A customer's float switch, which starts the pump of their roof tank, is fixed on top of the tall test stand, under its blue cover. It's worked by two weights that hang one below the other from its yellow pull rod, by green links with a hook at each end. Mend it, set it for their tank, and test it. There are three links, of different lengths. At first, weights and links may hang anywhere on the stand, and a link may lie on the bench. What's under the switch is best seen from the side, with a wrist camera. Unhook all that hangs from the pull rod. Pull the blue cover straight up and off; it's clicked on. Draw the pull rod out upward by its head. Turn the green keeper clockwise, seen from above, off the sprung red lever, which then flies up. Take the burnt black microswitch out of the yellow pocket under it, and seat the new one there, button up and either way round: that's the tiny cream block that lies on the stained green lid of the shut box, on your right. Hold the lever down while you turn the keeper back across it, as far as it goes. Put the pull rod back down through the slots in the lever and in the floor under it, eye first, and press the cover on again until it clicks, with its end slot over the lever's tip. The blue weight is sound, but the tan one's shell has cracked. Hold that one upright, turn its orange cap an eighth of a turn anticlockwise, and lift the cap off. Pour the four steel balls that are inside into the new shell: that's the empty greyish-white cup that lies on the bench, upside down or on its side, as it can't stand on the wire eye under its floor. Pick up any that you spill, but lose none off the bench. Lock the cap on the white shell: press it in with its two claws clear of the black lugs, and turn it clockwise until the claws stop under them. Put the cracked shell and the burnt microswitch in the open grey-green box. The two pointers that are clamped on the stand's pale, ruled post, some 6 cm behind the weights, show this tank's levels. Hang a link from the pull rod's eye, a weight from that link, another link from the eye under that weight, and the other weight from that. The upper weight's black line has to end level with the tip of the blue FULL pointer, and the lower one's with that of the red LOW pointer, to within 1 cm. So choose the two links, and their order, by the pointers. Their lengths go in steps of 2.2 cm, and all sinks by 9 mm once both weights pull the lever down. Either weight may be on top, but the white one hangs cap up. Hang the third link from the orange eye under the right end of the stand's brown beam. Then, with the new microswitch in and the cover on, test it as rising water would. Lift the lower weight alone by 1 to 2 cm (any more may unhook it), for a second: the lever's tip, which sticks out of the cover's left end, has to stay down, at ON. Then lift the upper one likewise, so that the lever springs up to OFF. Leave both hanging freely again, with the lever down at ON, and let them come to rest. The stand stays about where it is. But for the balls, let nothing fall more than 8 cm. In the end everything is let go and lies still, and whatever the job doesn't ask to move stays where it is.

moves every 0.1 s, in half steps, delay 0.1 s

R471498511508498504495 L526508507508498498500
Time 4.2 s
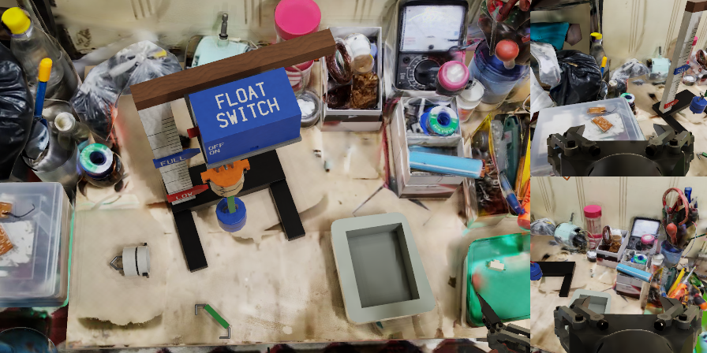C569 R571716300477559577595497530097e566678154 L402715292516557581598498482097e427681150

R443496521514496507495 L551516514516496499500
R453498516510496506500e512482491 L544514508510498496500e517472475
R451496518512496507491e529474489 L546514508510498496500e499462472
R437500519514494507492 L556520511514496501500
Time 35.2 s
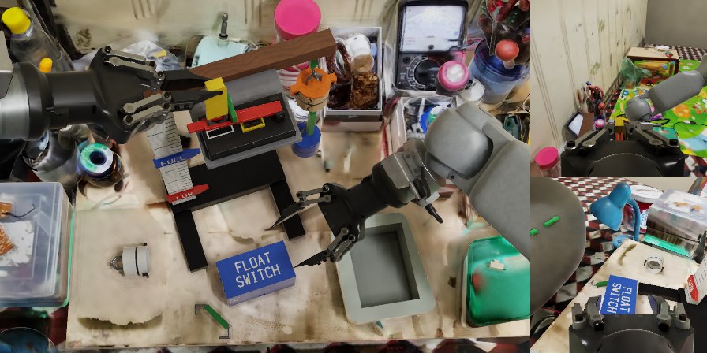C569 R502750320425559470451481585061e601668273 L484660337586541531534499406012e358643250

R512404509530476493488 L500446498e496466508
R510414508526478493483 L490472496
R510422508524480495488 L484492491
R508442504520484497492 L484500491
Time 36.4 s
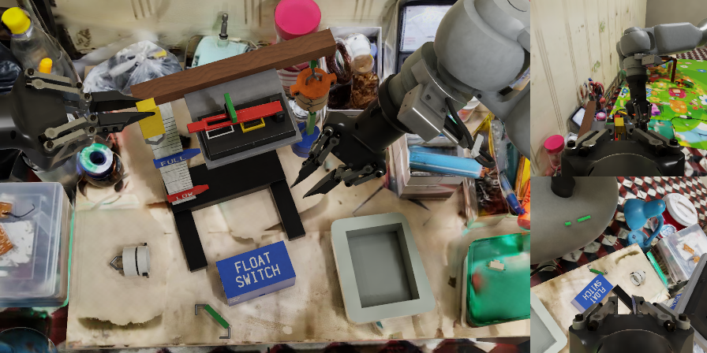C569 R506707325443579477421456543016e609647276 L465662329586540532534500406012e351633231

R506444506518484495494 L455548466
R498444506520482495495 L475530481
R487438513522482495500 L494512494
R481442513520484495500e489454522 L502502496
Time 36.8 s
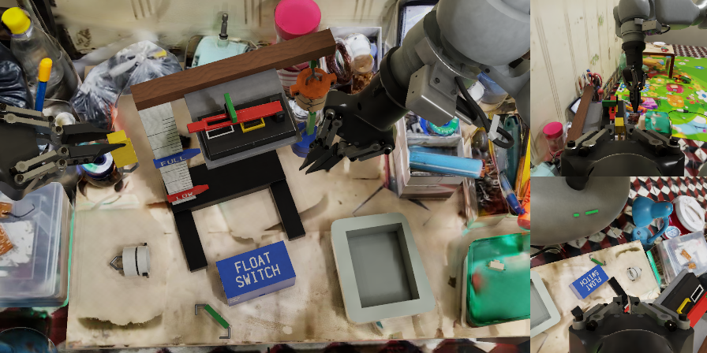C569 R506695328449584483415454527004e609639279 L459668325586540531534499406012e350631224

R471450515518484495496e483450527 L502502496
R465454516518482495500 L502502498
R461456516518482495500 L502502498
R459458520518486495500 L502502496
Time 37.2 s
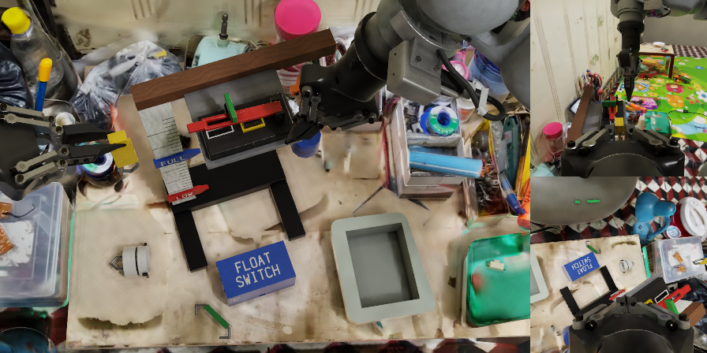C569 R500684332454588489411455510000e605630284 L459668325586540531534499406012e350631224

R459460520516488497500e471448527
R463466516512488499500e475442521
R481484511508492496500
R482494507506494496500
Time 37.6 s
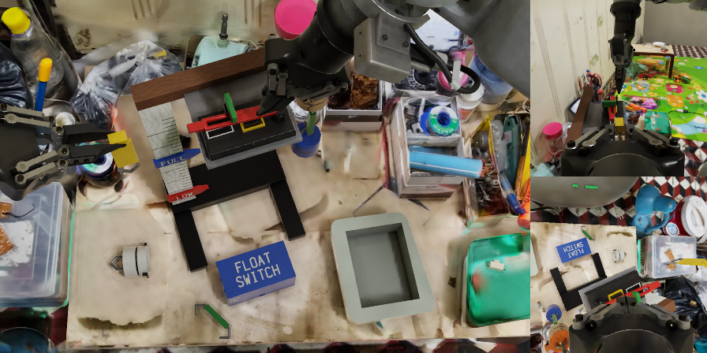C569 R493677335456589494410455499000e599623289 L459668325586540531534499406012e350631224

R480492509506494496500
R482492509506494498500e486464507
R492504506e496466500
R504518502
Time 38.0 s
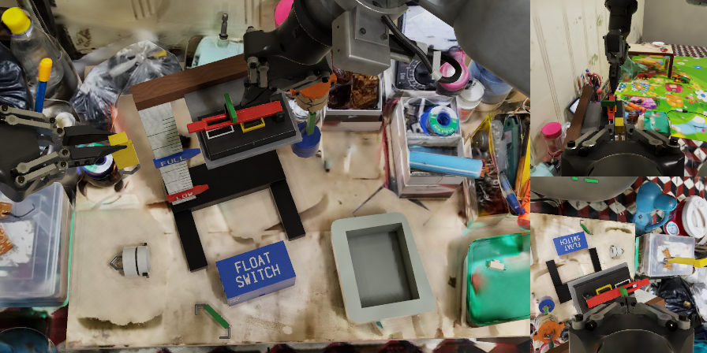C569 R489674337456590497410456493000e597619290 L459668325586540530534499406012e350631224

R504524498
R500518498
R500518498e500490498
R500518498e502486498
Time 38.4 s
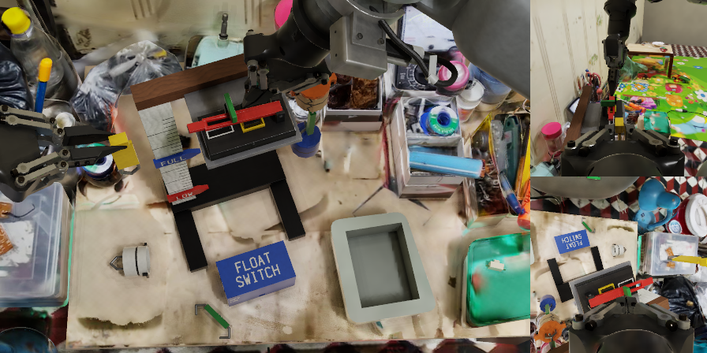C569 R489677337457590497410456494000e597618290 L459668324586540530534499406012e350631224

R504516498
R504512496
R502506498
R502504500
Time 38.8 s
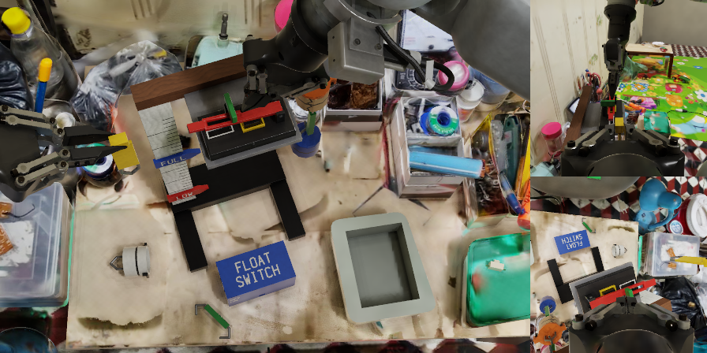C569 R489679337457590497410457493000e597617290 L459668324586540530534499406012e350631224

R502504500
R502506500
R502506498
R502504498
R502504498
R502506498
R502506498
R502504498
R502504500
R502506498
R494506496
R488506491
R482506491
R480506493
R478506497
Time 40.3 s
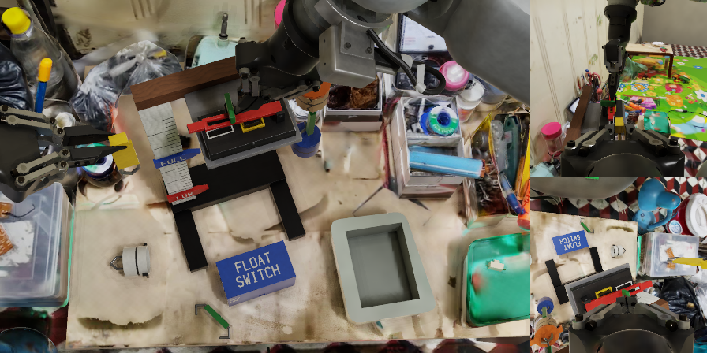C569 R486679336457590497410457494000e595616291 L459668324586540530534499406012e350631224

R478506501
R480506505
R482504509e482488509
R490488506e488478503
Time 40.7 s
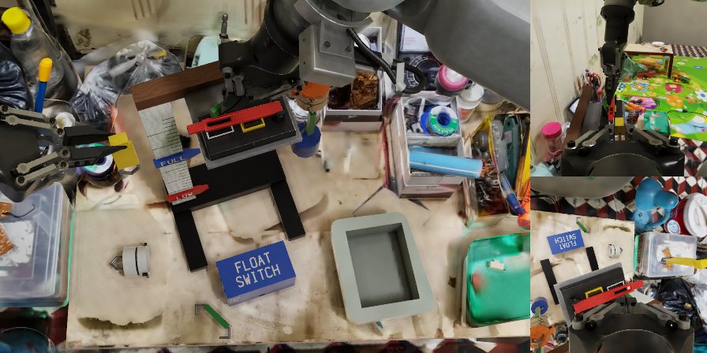C569 R482679337457590496410456493000e593615293 L459668324586540530534499406012e350631224

R500468502
R507470488
R509480476
R511488468
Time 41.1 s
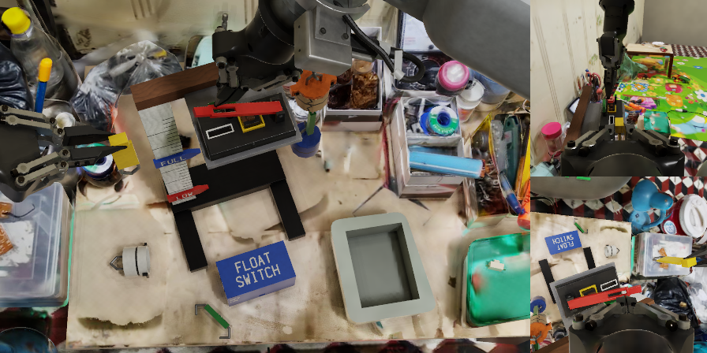C569 R482674335457590496410457494000e593612292 L459668324586540530534499406012e350631224

R511492470
R509496474
R509496482
R507496486e509484488
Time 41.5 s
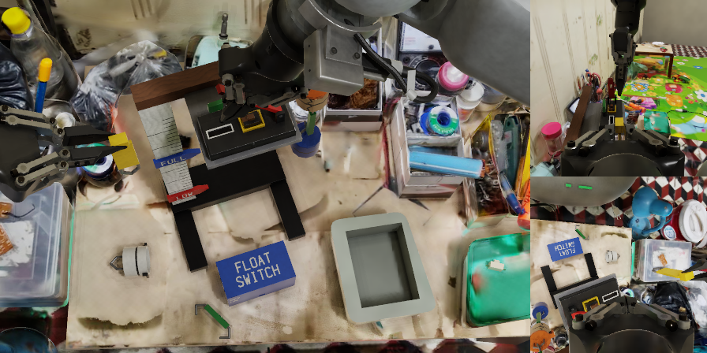C569 R484672330457590496410457493000e596610290 L459668324586540530534499406012e350631224

R507498488e509482488
R509502488
R507504488
R505500488
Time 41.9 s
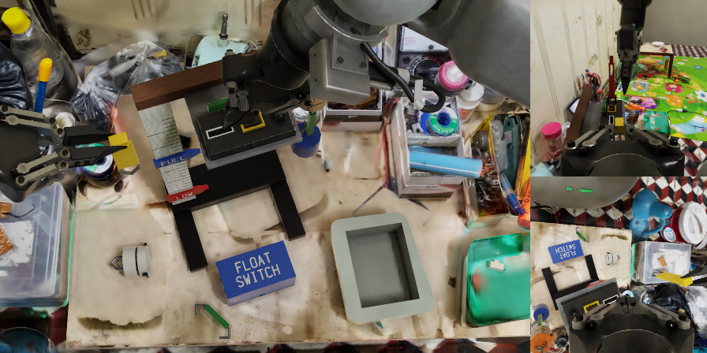C569 R485671328457590496410457493000e597608288 L459668324586540530534499406012e350631224

R504500490
R504502496
R504502498
R504502500
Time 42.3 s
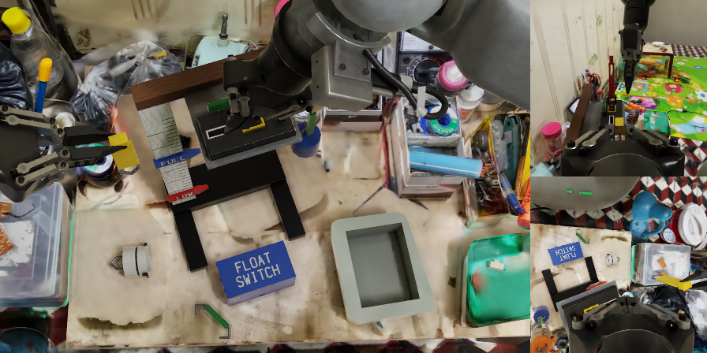C569 R485671327457590496410457494000e598608288 L459668324586540530534499406012e350631224

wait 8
R506508506516496493514
R511516513531494485508
R510518506533492483510
R512520507533492483500
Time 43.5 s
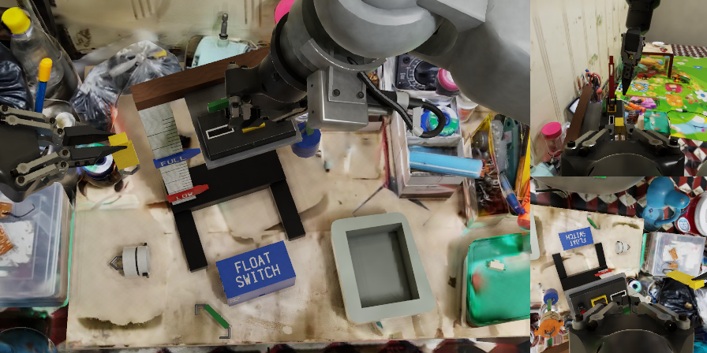C569 R488674330465593512407467484009e598607287 L459668324586540530534499406012e350631224

R510520506531492483510
R510520506531492483508
R510520508533490483511
R510522506533490483508
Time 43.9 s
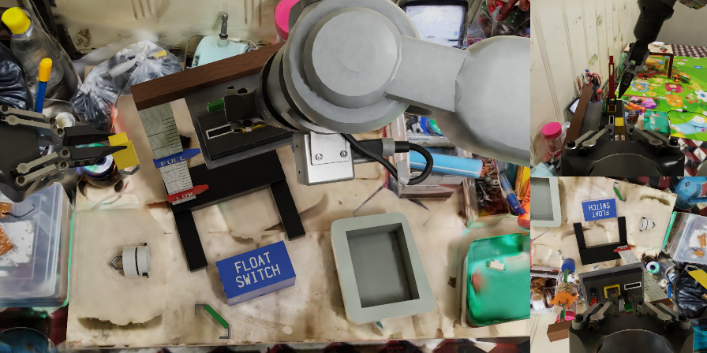C569 R491677334475591533405484474020e597606287 L459668324586540530534499406012e350631224

R510526508531492483511
R508528506527492485507
R502524498516494491500e488486505
R498520498506496496500e488484503
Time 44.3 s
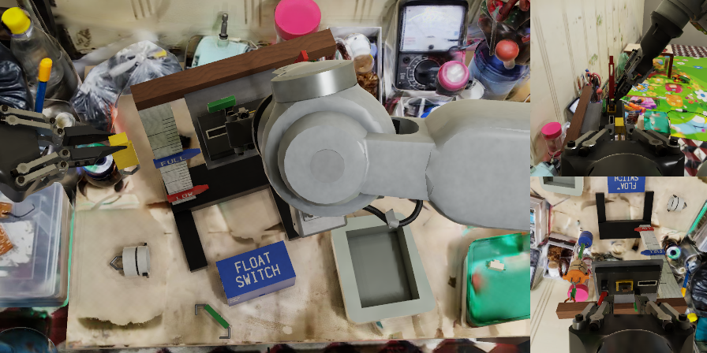C569 R493682336482585550405498468030e596606288 L459668324586540530534499406012e350631224

R496516506
R498516506
R496514506
R496512506
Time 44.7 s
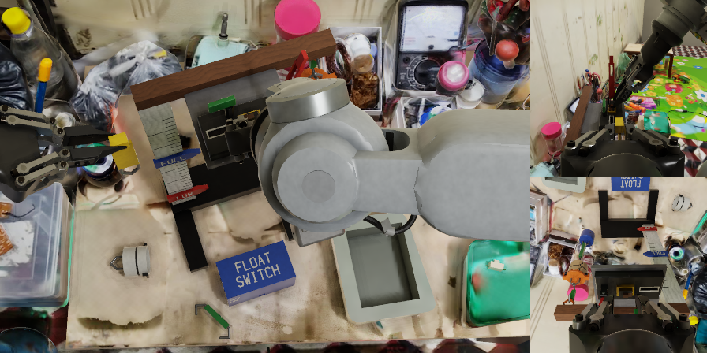C569 R493684338482584551406499467030e595605289 L459668324586540530534499406012e350631224

R496512506500500498500
R496512506e488492505
R496512506e490492504
R498504504
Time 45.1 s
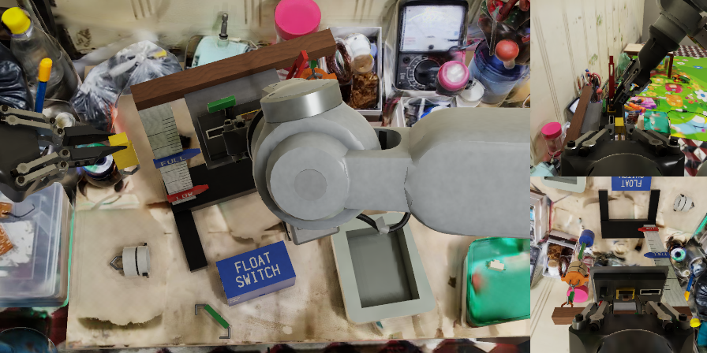C569 R492686339482584551406500467030e594604290 L459668324586540530534499406012e350631224

hold
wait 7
R498500502
R498500502500500500470
R498500500500500500470
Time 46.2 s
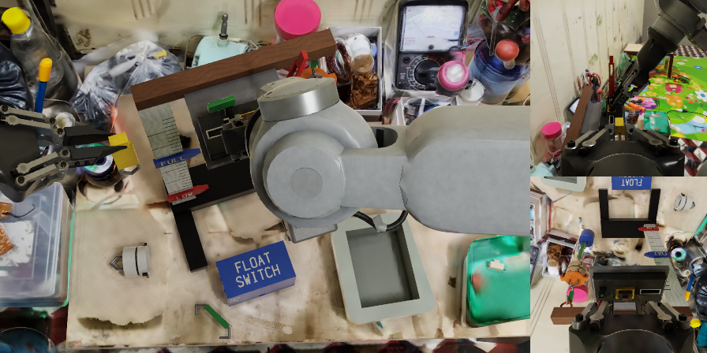C569 R492686339482584551406500467020e593604290 L459668324586540530534499406012e350631224

R500500500500500500482
R500500500500500500482
R500500500500500500482
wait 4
R500486498
R500472496
R505464488
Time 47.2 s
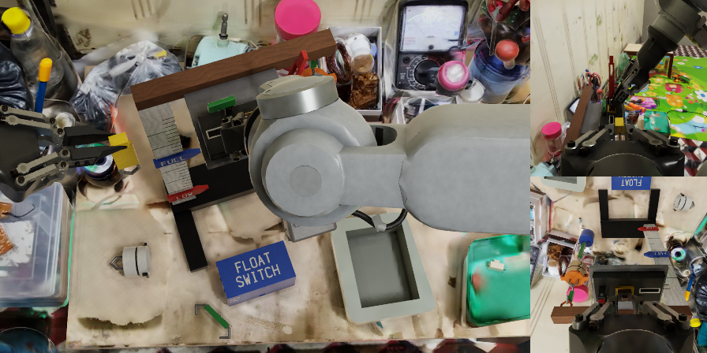C569 R492684339483585550406500467019e593603289 L459668324586540530534499406012e350631224

R509466480
R515490471498502500490
R522510467496504500490
R530534461492508500490
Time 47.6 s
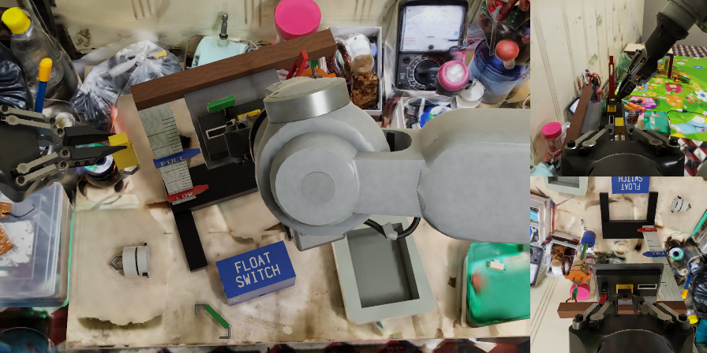C569 R494681334483585550405500469019e595601287 L459668324586540530534499406012e350631224

R538550462490510500490e517506489
R531546467490508500490e512500491
R531548481490508498490
R534558492490510500490
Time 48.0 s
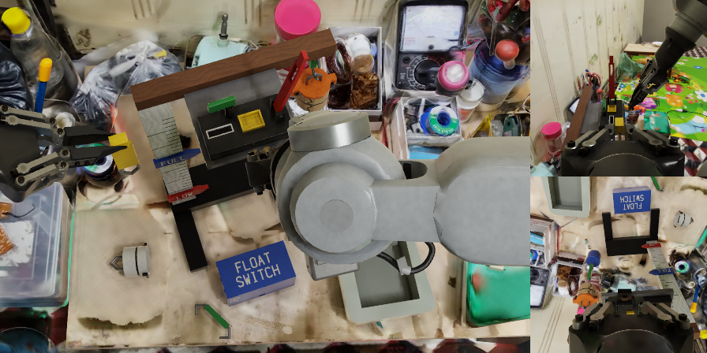C569 R500689328486588546403498475019e598603286 L459668324586540530534499406012e350631224

R536564492488512499490
R538564492486514499490
R536566496486514499490
R538568496486514499490
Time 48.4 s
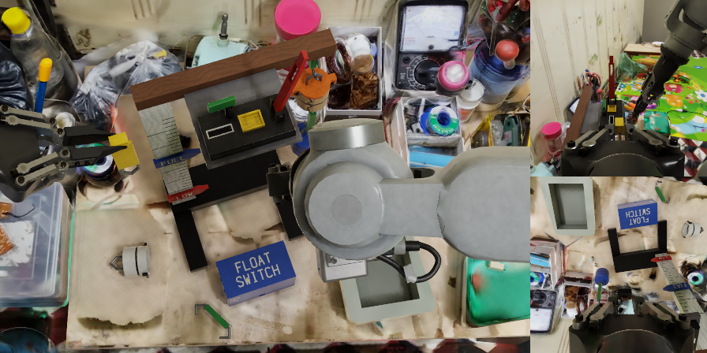C569 R507702327490592539401496484019e600608285 L459668324586540530534499406012e350631224

R538568496488512499490
R540568496488512499490
R540570496486514499490
R540568498486514499490
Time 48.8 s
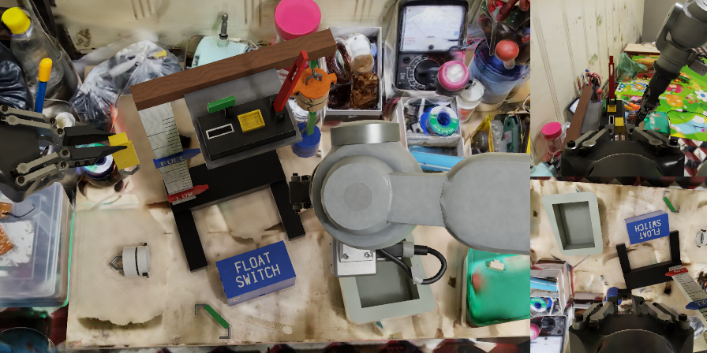C569 R514716326493595531400495492019e602614285 L459668324586540530534499406012e350631224

R540568496488514497490
R540568496488514497490e512544495
R538568494486514499490e512548493
R538564498486514499490
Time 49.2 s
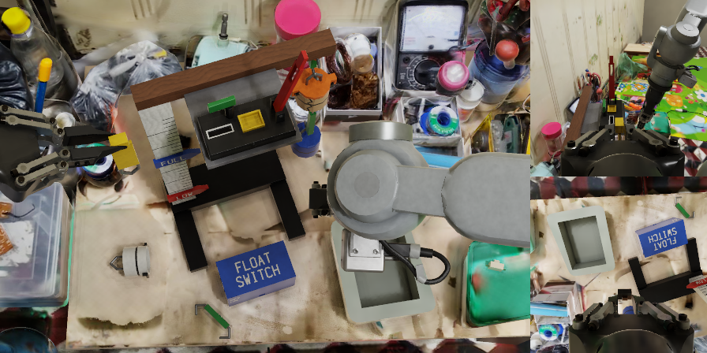C569 R521728325496597524400496501019e604620285 L459668324586540530534499406012e350631224

R536562500488514499490
R538568496488512499490
R538570496488512499490
R540568498488512499490
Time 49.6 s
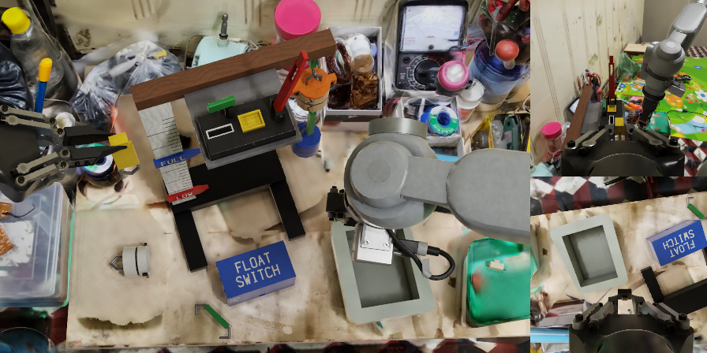C569 R528742325498599515401496511019e605627284 L459668324586540530534499406012e350631224

R538568500490510500490e504540494
R536570504494508498490e504544494
R532568505494506500490
R530566509
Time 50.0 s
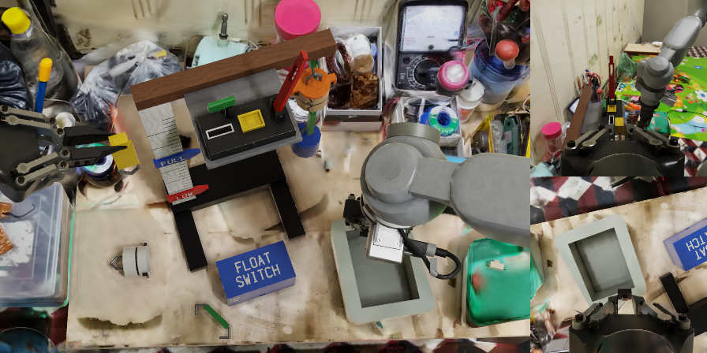C569 R535756326499600510401497517019e605634284 L459668324586540530534499406012e350631224

R530568511498502498490
R530568503496502498490
R516540501e498526498
R510536500e498526498
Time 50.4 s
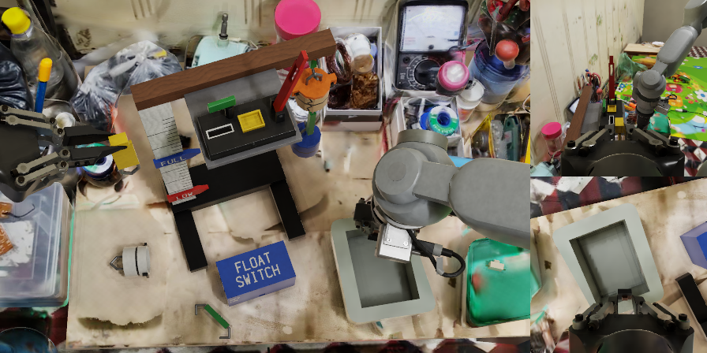C569 R540768327500600508402498518019e603639284 L459668324586540530534499406012e350631224

R502538502
R504540498
R502532498
R502524498
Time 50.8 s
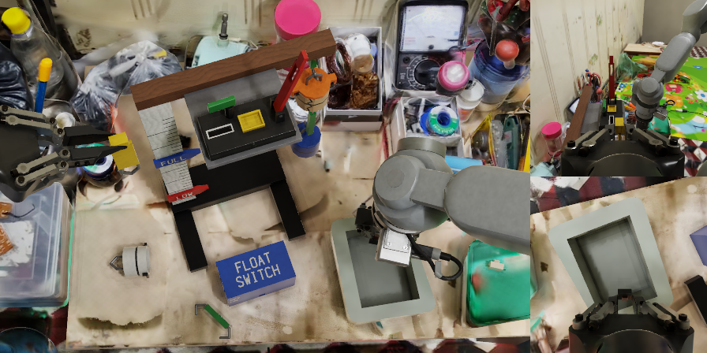C569 R540774328499600509402498518019e602643285 L459668324586540530534499406012e350631224

R502520498
R502520498
R502518496
R500516496
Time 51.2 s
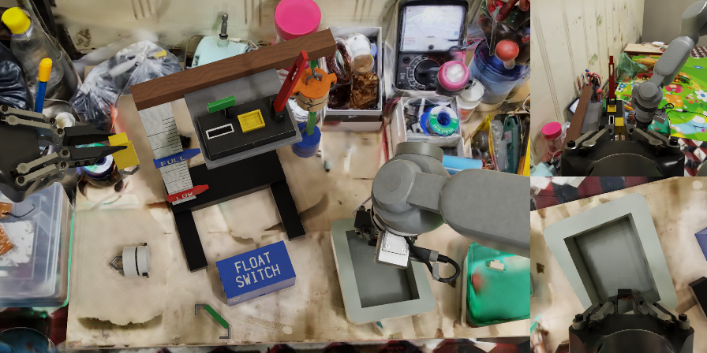C569 R540777328499600509402498518019e601645285 L459668324586540530534499406012e350631224

R500514496
R500514494
R502514496
R500510496
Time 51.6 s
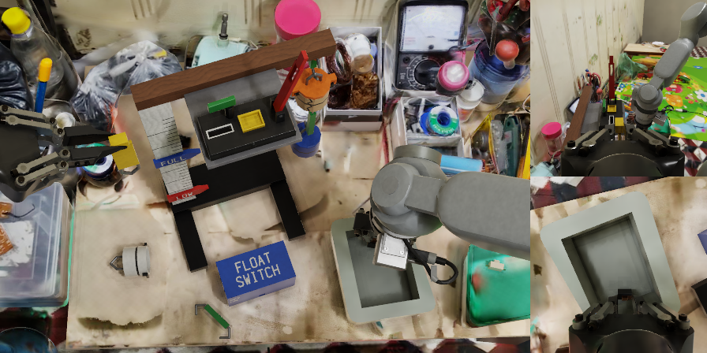C569 R540780328499600509402498518019e600646285 L459668324586540530534499406012e350631224

R500506496
R500504496
R502504496
R500504496
hold
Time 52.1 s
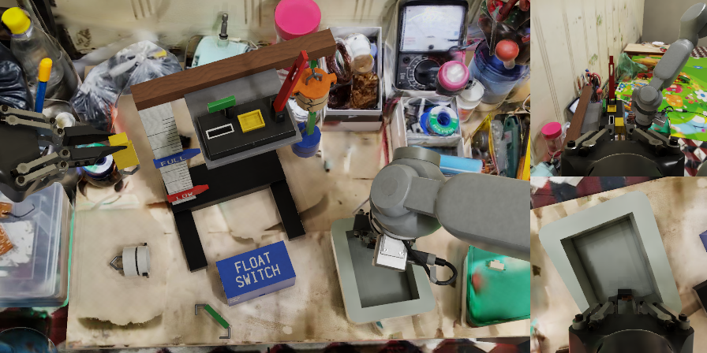C569 R540781328499600508402498518019e600647286 L459668324586540530534499406012e350631224

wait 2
R500500498500502500514
R500500498500502500514
R500500498500500500512
hold
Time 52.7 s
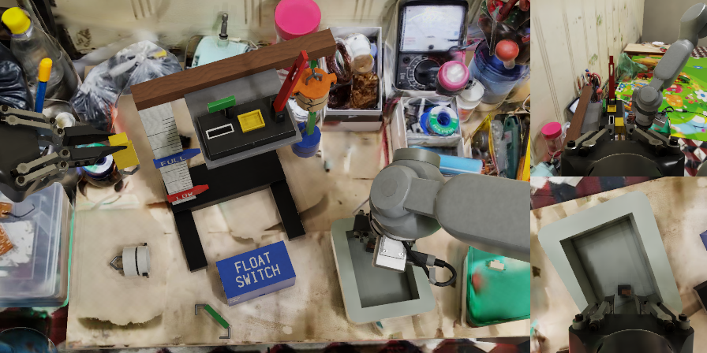C569 R540781328500600509402498518030e600647286 L459668324586540530534499406012e350631224

hold
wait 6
R500470500
R500442498
R500430504
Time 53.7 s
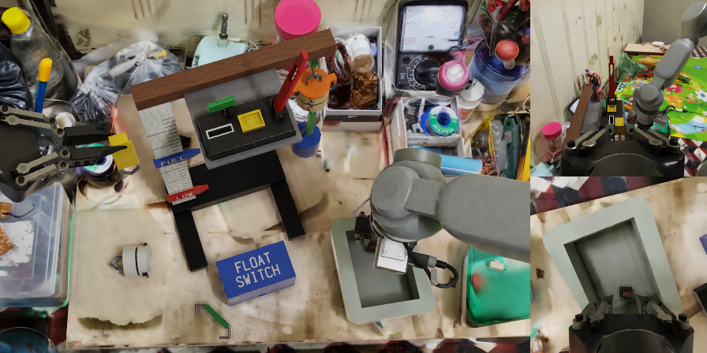C569 R541776327500600508402499518032e602645284 L459668324586540530534499406012e350631224

R500438502
R516456499
R530470495500502502500e531490469
R555482488498504500500e540494458
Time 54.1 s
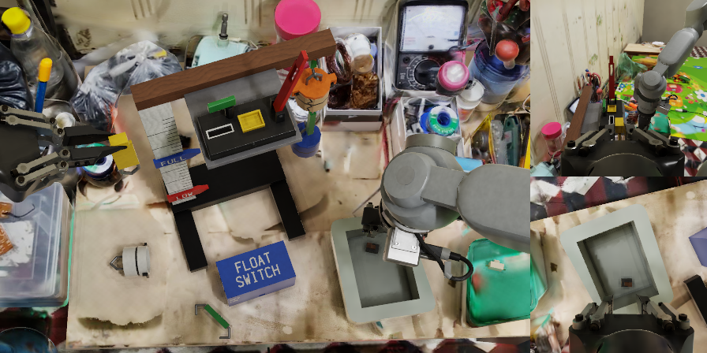C569 R544767326500600508402498518032e607640280 L459668324586540530534499406012e350631224

R565488485
R555494488
R555492486498504500500
R563490487
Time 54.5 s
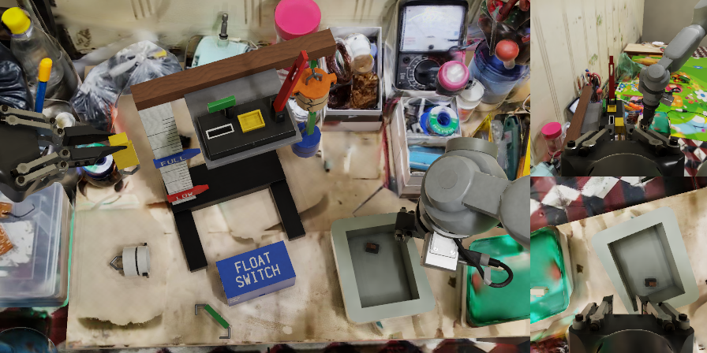C569 R554765323500600507402499520032e613638273 L459668324586540530534499406012e350631224

R571490487498504500500
R571490483496504500505
R571490485498504500505e532496445
R567492487e528498447
